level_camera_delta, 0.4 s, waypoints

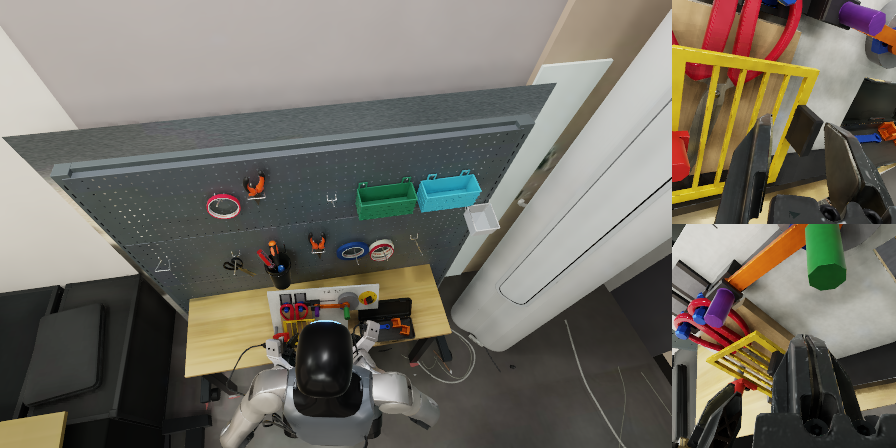R 21 1146 372, -41 44 80, 68 73 -5, 0. L -110 1180 356, 41 22 89, 89 -31 -33, 31. Camera 1328, 0 82 57, 100 0 0

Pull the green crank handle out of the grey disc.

R532472518480524531500 L568464528455477422499
